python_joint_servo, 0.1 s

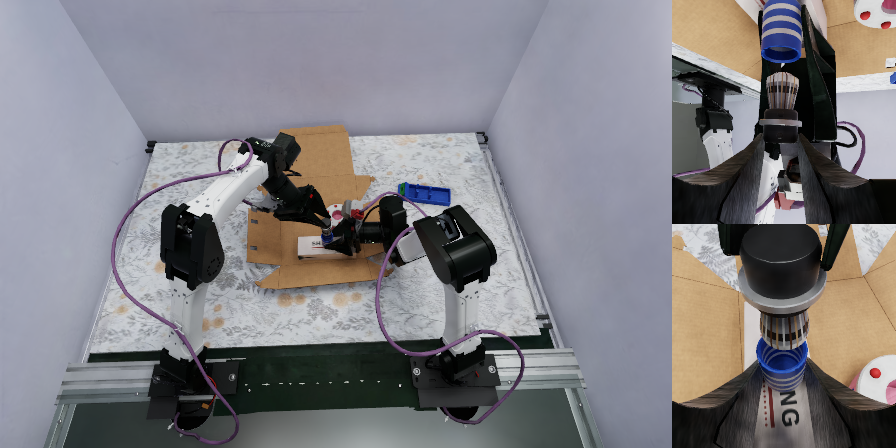R joints 21 117 45 55 -62 -15, 334 -17 56, 10 98 -15, 100 -10 0, 32. L joints -27 126 117 -78 33 -97, 338 -3 150, -21 -51 -83, 93 -36 -1, 26. Camera -144 -28 913, 53 -1 -85, -3 -100 -1
right.servo_j([0.371, 2.040, 0.780, 0.956, -1.087, -0.258])
right.gripper.move(0.032)
left.servo_j([-0.470, 2.202, 2.039, -1.363, 0.581, -1.687])
left.gripper.move(0.026)

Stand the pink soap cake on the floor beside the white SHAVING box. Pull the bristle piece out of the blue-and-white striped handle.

right.servo_j([0.365, 2.036, 0.770, 0.978, -1.087, -0.250])
right.gripper.move(0.060)
left.servo_j([-0.461, 2.127, 1.994, -1.264, 0.563, -1.572])
left.gripper.move(0.000)
